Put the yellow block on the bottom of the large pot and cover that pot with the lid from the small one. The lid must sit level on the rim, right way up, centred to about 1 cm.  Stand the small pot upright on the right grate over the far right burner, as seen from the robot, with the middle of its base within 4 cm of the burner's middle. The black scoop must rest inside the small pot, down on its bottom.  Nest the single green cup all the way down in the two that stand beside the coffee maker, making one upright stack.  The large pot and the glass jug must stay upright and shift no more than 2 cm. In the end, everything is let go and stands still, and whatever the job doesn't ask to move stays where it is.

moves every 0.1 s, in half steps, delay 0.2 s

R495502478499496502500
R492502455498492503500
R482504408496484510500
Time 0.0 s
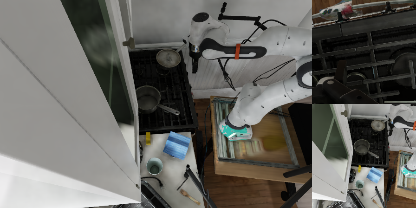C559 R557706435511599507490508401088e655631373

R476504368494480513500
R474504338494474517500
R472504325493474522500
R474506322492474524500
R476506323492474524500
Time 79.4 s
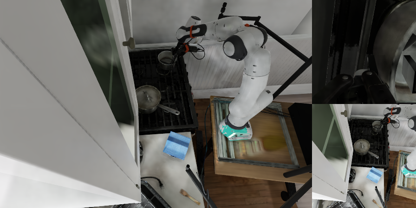C559 R537761510470595492408469474033e605645421

hold
hold
hold
hold
hold
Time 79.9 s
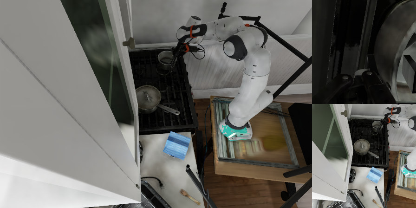C559 R537761510470595492408469474033e606645421

R501498498501500498468
R501498498501500498468
R501498498501500498470
R501498498501500498480
R501498498501500498489
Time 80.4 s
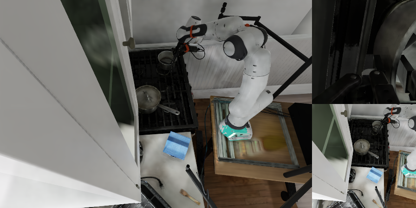C559 R537761510470595492408469474016e606645421

R502498501501500498492
R502498501501500498492
R502498501501500498492
hold
hold
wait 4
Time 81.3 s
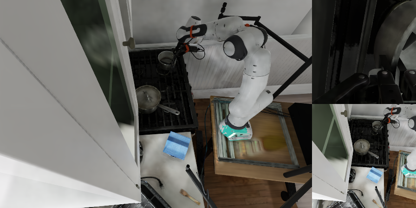C559 R537761510470595492408469474009e606645421

hold
hold
R500478500
R500456500
R480442497
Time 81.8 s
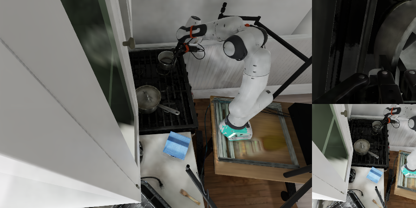C559 R537761510471595492408470474009e605645421

R460432492
R423444483
R393462478
R373480477
R362492480493498503492
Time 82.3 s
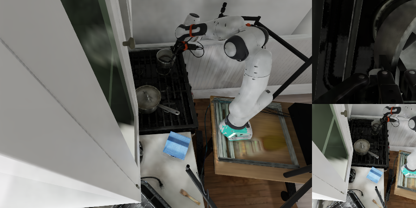C559 R533755510472596494408471474009e605644419

R359500485493498503492
R359504492
R360504498
R360504498
R365502498
